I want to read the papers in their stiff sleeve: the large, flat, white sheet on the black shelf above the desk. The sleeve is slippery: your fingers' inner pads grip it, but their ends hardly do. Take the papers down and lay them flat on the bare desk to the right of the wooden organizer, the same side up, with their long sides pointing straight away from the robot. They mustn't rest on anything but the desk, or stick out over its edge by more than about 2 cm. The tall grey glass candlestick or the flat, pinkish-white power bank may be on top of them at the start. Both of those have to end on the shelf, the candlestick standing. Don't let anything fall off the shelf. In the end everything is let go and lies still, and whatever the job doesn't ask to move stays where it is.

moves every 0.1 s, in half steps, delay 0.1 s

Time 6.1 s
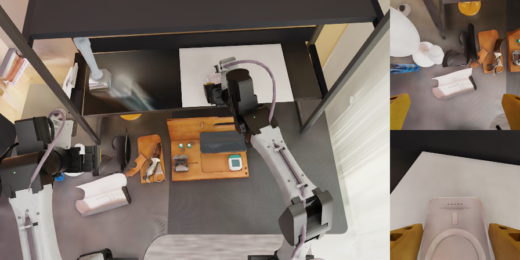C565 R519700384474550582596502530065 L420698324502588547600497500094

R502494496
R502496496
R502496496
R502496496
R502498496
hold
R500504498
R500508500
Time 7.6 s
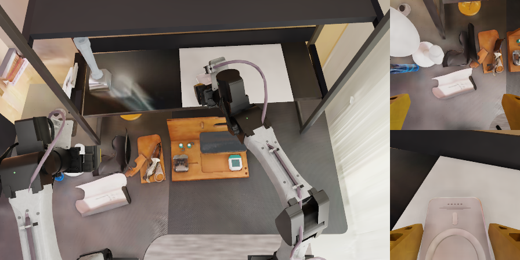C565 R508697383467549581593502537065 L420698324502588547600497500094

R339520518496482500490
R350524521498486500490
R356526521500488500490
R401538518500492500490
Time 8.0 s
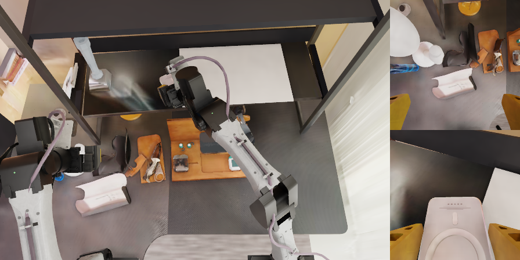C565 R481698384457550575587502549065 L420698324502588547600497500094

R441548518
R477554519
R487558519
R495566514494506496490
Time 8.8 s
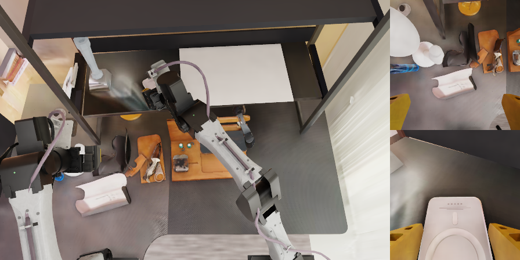C565 R470705385453548574585502553065 L420698324502588547600497500094

R501532510496504496490
R500532508496504496490
R498532508496504496490
R500530508496502496490
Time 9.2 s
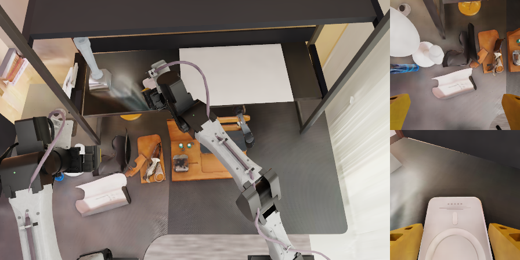C565 R470705385453548574585502552065 L420698324502588547600497500094

R500528506496502496490
R500528504494500496490
R500526502494500496490
R498526502494500496490
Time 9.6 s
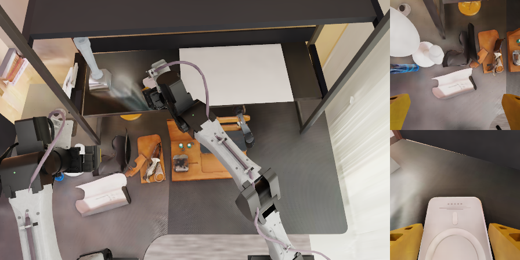C565 R470705386454547575586502551065 L420698324502588547600497500094

R498524498494500496490
R500524498496500496490
R500524498496500496490
R502524498494500496490
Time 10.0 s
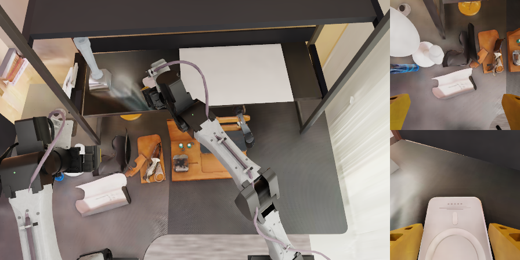C565 R470705386454547575586502551065 L420698324502588547600497500094

R502522498
R500520500
R500518500
R500518500
R500518500
R500518500
R500518500
R500518500
R500518500
R500518500
R500518500
R500518500
R500508500
R500500500
R500500500498500498522
R500502500500500498522
R500500500500500500518
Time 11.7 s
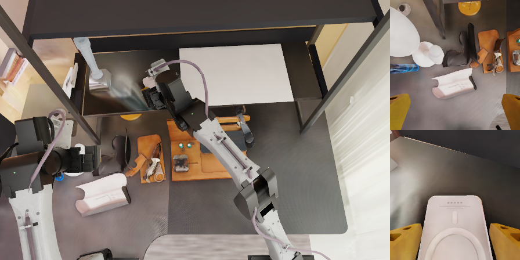C565 R470707386455550574586502550076 L420698324502588547600497500094

R498482500
R498482498
R498482498
R498466496
R500450494
R507426482504498502500
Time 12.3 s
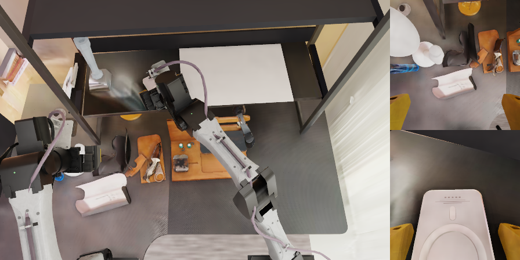C565 R471708386457552573587502550085 L420698324502588547600497500094

R512402475508498504500
R534386438511498509500
R554372405515498513500
R596364380511504511500
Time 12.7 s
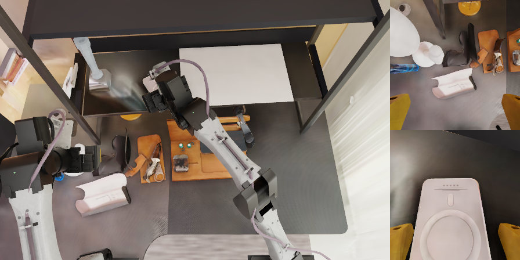C565 R474708382459558570587501550085 L420698324502588547600497500094

R616356379511510513500
R636362400511520515500 L536496508505508510493
R654372413507528516500 L569492518511516521493
R667384428505534516500 L609484527520522533486
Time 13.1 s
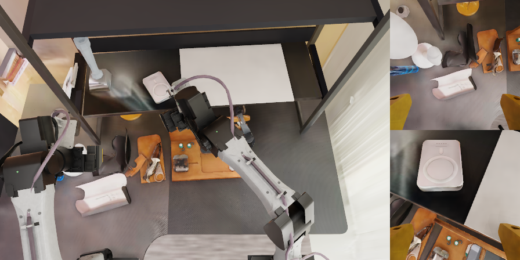C565 R491701363464564568588499547085 L424698325503588548600500494090

R670392434505536516500 L623476528527520542489
R667398432505536516500 L627472528531518546484
R663400430507534514500 L618472533533512548489
R661404430507532514505 L617476545535512550485
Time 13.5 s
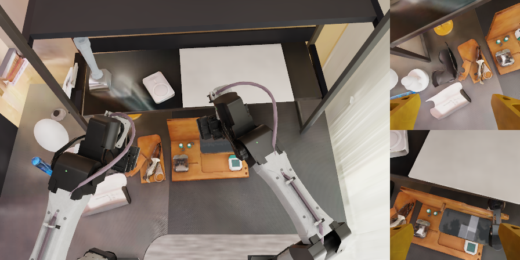C565 R520697353479571567596501529085 L451697329500582558593521471070

R657408428507532514505 L621468554539514551490
R651414425507528514500 L623460554543516549488
R645418423507526512500 L627458554545518547492
R641422423509522511500 L629466552545522549492
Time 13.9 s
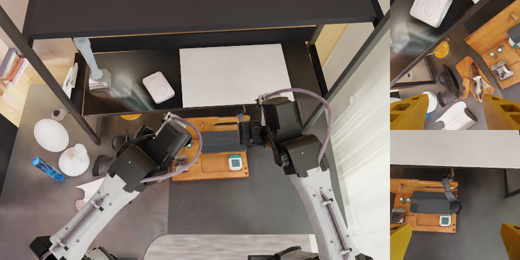C565 R549693342495578563600501507090 L476698336491571569579548461052

R637418424511520509500 L631472550543526551495
R635412428514518507500 L633480548541528553495
R631404430518516503500 L633484546541530555500
R614406439520510499500 L635492545539530557500
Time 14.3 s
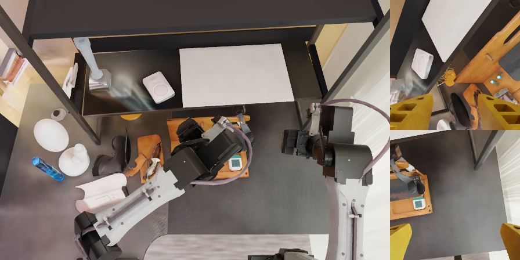C565 R578693330505585552599502486090 L502699344491554584558571460044

R599416448518506497500 L634500542536530558500
R570430466518500495500 L636506541534530560500
R550436477520496493500 L634510538532530564500
R517436487524492494500 L624510532528528562500
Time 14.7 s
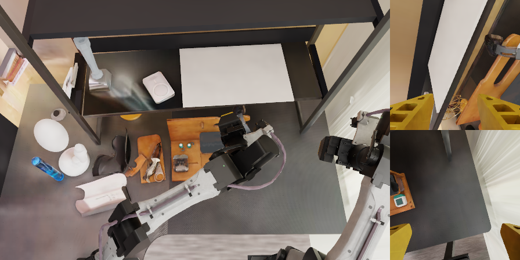C565 R598689321510588547597503474090 L529703352499535594533588467044

R496436494527492492500 L613510527524526560500
R484438497527492492500 L585502521521520549500
R484438497524494494500 L565494516518514539500
R486438497524494494500 L536486508512508527500
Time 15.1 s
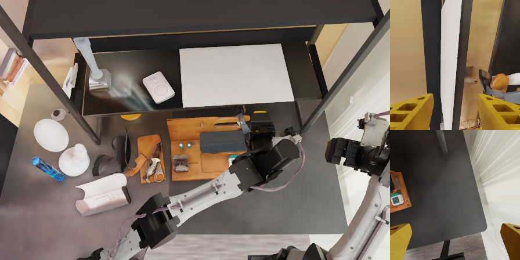C565 R601689320509588546597503476090 L548709357506524597505597475044

R486438497526496494500 L516480503507502514500
R488452495520498493500 L504476500506500504500
R490464493516498495500 L502476500
R494474496510500497500 L502482500
